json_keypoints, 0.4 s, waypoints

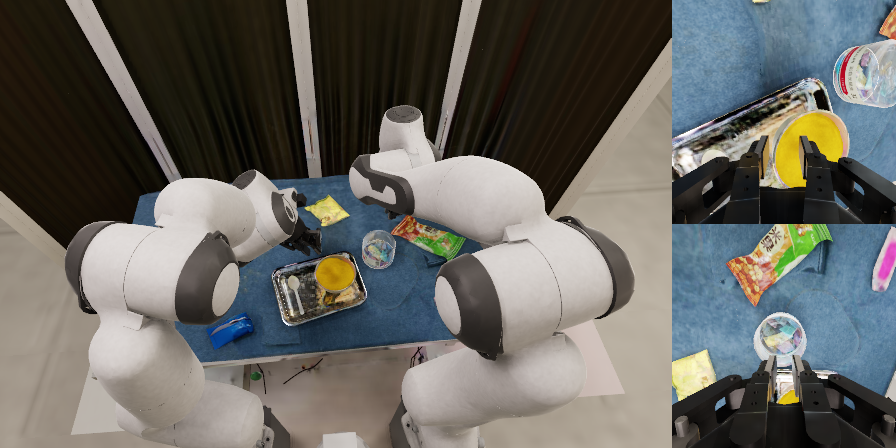R 473 -187 237, 1 -1 -100, -97 -24 -1, 16. L 445 35 122, -3 -39 -92, -17 -90 39, 28. Camera -155 -12 1101, 57 -2 -82, -8 -100 -3
{"right": {"points": [472.2, -185.6, 356.6, 490.7, -182.6, 236.7, 455.9, -191.1, 236.5]}, "left": {"points": [448.8, 81.7, 232.0, 441.0, 12.9, 131.1, 448.9, 56.1, 112.4]}}

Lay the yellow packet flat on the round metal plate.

{"right": {"points": [617.0, -130.4, 280.9, 633.5, -123.3, 160.9, 601.3, -139.0, 160.9]}, "left": {"points": [589.1, 92.0, 203.1, 544.2, 30.2, 107.6, 568.8, 64.8, 85.6]}}
